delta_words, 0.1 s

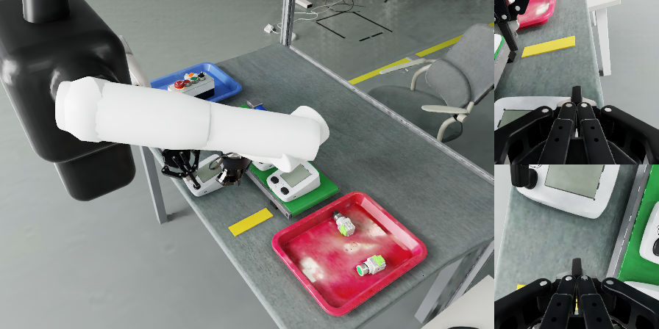R -31 788 763, -1 97 24, 66 -18 73, 0. L -148 822 791, 56 46 -69, -82 24 -51, 0. Camera 870, 0 69 72, 100 0 0

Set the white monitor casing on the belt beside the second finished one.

R left 4 down 1 away 1 tipaway 2 cw 2 L left 1 up 6 away 1 tipaway 2 tipleft 1 open 40
